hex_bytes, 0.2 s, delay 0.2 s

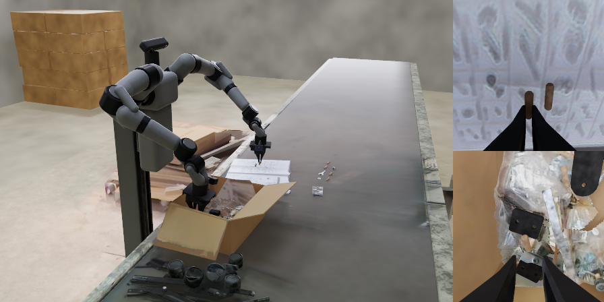R -104 751 1424, -12 98 17, 90 18 -40, 24. L 166 807 2075, 0 100 1, -99 -1 15, 6. Camera 839, 0 34 94, 100 0 0

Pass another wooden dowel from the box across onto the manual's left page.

7E57FE82C8097DD80BB9A7FD80082A800800800FFF
